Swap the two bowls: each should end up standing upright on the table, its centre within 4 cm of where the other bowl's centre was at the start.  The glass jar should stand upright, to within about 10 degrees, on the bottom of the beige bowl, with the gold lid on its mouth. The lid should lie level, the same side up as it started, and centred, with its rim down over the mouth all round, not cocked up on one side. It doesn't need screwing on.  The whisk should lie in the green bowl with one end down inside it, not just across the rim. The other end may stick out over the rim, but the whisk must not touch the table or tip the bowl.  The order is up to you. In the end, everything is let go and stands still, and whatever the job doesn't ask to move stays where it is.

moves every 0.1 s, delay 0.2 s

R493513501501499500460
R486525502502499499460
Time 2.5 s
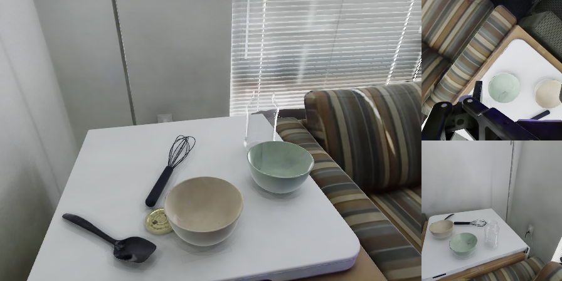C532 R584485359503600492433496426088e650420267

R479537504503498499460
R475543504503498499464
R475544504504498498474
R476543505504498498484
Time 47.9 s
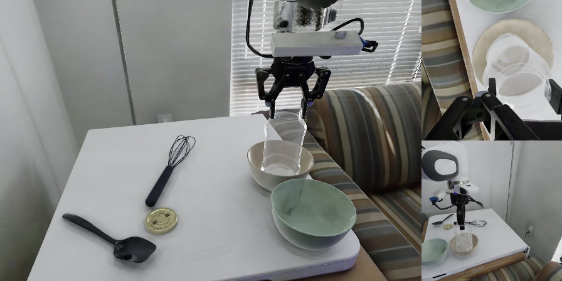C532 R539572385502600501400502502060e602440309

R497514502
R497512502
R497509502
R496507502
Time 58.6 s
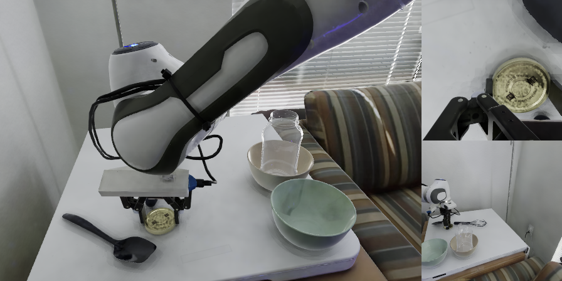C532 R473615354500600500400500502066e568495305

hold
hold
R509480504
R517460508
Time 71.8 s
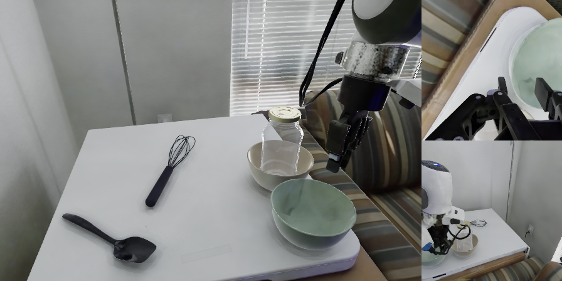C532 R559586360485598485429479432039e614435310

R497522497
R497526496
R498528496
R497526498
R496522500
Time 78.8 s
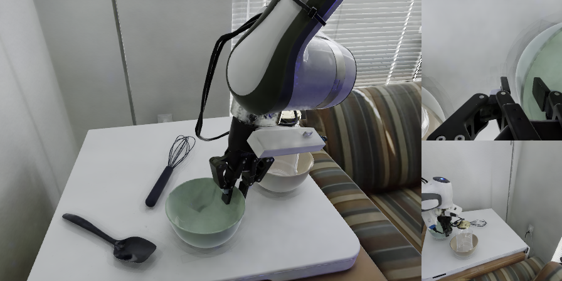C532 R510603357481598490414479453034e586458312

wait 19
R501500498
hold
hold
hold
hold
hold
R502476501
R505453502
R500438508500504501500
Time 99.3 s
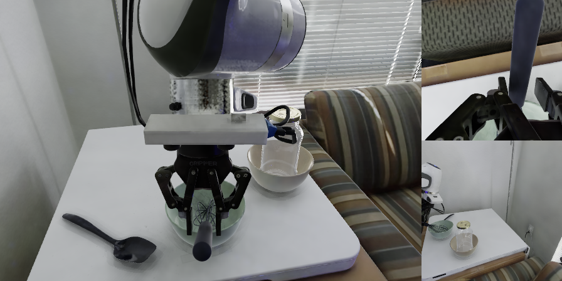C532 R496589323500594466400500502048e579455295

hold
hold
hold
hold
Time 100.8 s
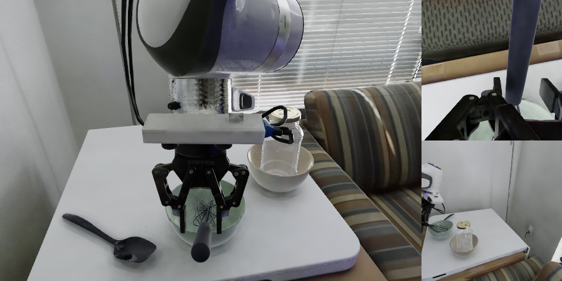C532 R495587325498594466400499503050e580454295

R508439505500499497500
R510462501500500496500
R511485500500500495500
R512499500501501495500
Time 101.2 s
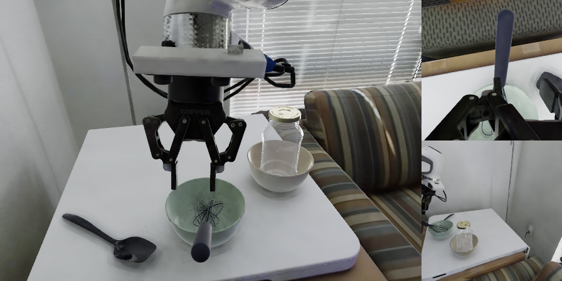C532 R493567327495594465400495502050e585448294

R512503501501501495500
R511503501501501495500
R509501501501501496500
R505500501
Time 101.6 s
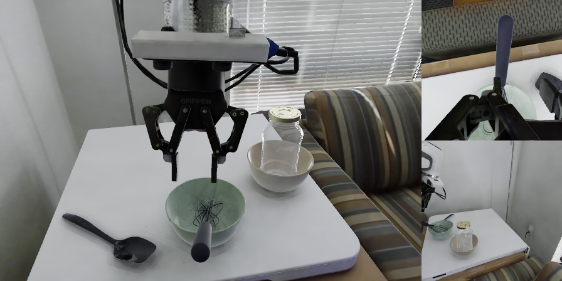C532 R495567327497594465400498502050e586446294

R503499500
hold
R500498499
R500498499
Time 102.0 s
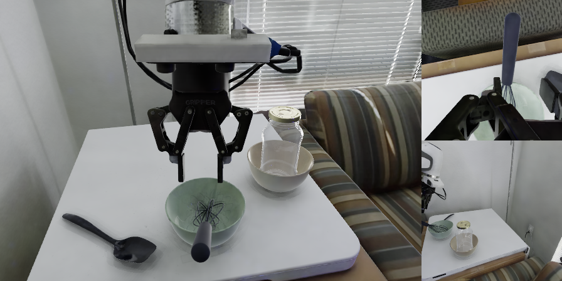C532 R496567328499594466400500503050e586446294

R500498499
R500498499
hold
hold
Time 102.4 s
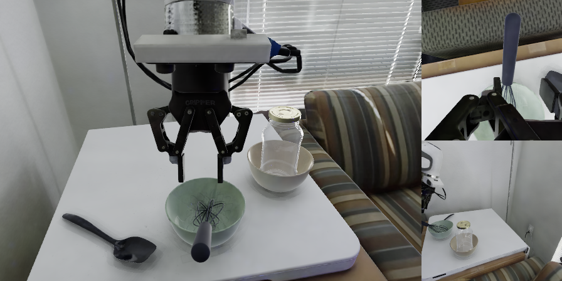C532 R496567327499594466400500503050e586446294

hold
hold
hold
hold
hold
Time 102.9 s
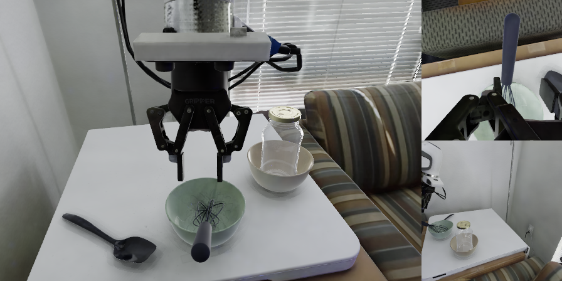C532 R496567327499594466400500503050e586446294

hold
hold
hold
hold
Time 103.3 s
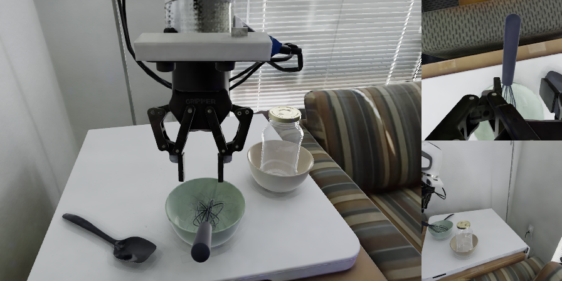C532 R496567327499594466400500503050e586446294

hold
hold
hold
hold
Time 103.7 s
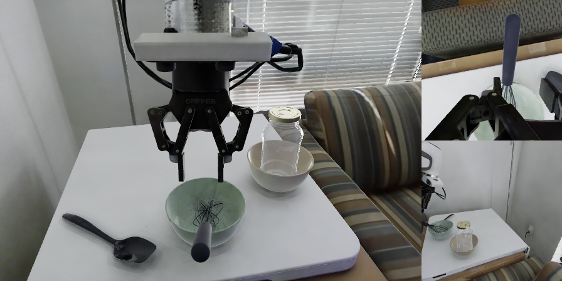C532 R496567327499594466400500503050e586446294

hold
hold
hold
hold
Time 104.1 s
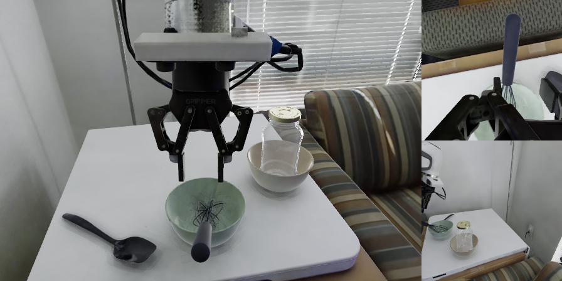C532 R496567327499594466400500503050e586446294

done
